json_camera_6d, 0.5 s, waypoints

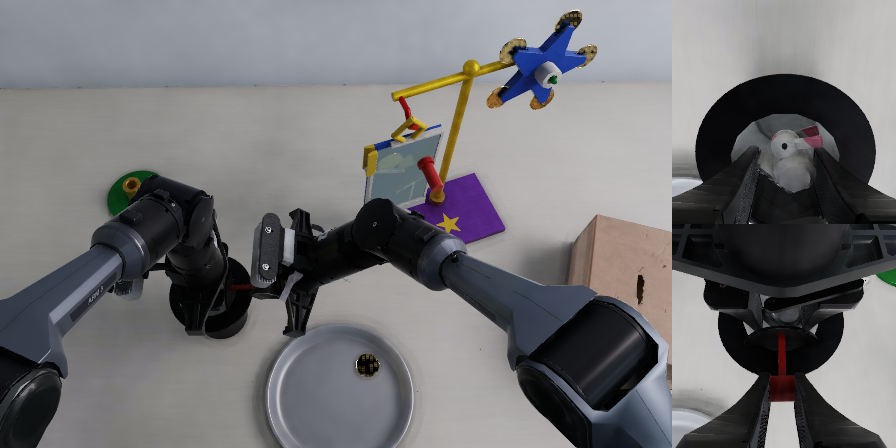R -98 80 803, -70 32 64, 1 -89 46, 15. L -167 89 822, 0 47 88, 0 -88 47, 35. Camera 862, -1 -47 -88
{"right": {"position": [-0.098, 0.080, 0.803], "rotation": [-0.714, -0.334, -0.616, 0.014, -0.886, 0.464], "gripper": 0.015}, "left": {"position": [-0.167, 0.089, 0.822], "rotation": [-1.000, 0.000, 0.003, 0.002, -0.882, 0.472], "gripper": 0.035}}

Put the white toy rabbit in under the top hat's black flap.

{"right": {"position": [-0.098, 0.080, 0.803], "rotation": [-0.713, -0.334, -0.616, 0.015, -0.886, 0.463], "gripper": 0.007}, "left": {"position": [-0.166, 0.094, 0.829], "rotation": [-1.000, -0.001, 0.006, 0.004, -0.883, 0.470], "gripper": 0.024}}
